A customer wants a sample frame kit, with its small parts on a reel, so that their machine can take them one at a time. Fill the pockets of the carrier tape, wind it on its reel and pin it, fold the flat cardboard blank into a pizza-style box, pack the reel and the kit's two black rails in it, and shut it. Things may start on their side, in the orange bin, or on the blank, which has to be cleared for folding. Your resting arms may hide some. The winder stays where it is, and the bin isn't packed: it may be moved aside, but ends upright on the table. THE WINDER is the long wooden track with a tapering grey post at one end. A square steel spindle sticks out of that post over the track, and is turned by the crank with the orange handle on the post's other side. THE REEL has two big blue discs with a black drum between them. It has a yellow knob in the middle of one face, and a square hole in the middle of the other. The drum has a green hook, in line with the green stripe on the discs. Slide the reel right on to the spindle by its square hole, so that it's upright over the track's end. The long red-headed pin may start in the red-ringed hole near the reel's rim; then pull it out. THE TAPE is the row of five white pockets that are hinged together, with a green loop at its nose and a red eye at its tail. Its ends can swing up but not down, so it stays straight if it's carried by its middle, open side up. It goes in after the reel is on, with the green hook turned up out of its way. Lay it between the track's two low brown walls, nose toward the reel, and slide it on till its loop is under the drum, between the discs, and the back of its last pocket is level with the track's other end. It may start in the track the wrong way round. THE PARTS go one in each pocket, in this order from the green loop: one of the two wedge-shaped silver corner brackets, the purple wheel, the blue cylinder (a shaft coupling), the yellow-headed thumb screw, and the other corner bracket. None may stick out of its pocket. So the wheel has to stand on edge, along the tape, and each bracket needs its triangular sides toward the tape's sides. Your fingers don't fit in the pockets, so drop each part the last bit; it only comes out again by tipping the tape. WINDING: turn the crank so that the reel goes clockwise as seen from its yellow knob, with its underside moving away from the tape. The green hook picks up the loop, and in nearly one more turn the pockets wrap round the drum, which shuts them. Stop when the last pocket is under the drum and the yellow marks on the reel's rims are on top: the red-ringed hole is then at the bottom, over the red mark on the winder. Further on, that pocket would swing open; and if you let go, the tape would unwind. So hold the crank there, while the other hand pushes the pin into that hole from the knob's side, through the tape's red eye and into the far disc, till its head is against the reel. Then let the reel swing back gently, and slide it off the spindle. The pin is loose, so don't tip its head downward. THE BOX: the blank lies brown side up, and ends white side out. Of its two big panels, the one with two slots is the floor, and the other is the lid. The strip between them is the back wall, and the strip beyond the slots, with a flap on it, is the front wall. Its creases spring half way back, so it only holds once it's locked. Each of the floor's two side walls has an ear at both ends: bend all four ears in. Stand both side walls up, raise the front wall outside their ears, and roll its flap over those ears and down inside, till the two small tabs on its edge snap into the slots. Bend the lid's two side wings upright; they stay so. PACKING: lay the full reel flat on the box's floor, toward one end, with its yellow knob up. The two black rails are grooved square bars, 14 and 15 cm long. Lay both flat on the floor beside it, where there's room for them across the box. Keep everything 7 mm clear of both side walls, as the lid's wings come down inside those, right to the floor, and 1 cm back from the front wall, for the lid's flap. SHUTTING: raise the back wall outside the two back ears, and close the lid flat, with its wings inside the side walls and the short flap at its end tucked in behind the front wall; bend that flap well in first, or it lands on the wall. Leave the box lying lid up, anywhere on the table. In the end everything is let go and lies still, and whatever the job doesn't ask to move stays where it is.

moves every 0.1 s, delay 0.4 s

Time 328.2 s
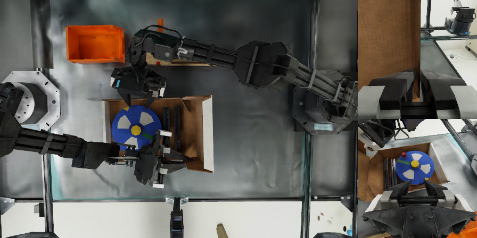C592 R471702253485564424402499519044 L510683215597521486515500599003

R504511502 L497505500
R504511502 L498506499
R503510502 L498505499
R503510502 L498505499
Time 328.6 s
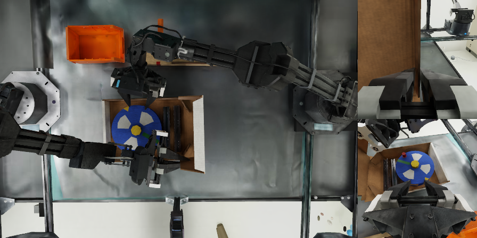C592 R471702253485564424402499519044 L508683215597520486515499599003

R504511502 L498506499
R503511502 L499505500
R503510502 L499505500
R504511502 L500504500
